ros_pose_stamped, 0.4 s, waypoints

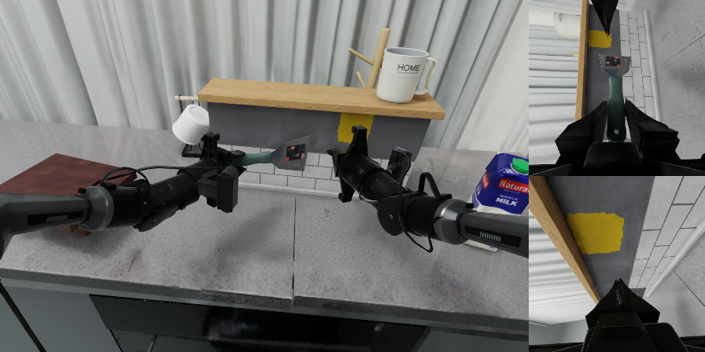R 460 -98 182, 91 41 -7, -7 0 -100, 0. L 409 105 171, 84 -53 -13, -13 4 -99, 27. Camera -103 -1 503, 81 8 -58, 11 -99 2
right_pose: {position: {x: 0.4598, y: -0.0976, z: 0.1825}, orientation: {x: -0.608, y: 0.404, z: -0.364, w: 0.578}}
right_gripper: {position: 0.0000}
left_pose: {position: {x: 0.4088, y: 0.1049, z: 0.1709}, orientation: {x: -0.374, y: 0.651, z: -0.584, w: 0.309}}
left_gripper: {position: 0.0266}

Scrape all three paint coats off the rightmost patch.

right_pose: {position: {x: 0.4547, y: -0.1000, z: 0.1871}, orientation: {x: -0.605, y: 0.398, z: -0.371, w: 0.581}}
left_pose: {position: {x: 0.4079, y: 0.1117, z: 0.1881}, orientation: {x: -0.373, y: 0.628, z: -0.603, w: 0.321}}
left_gripper: {position: 0.0160}
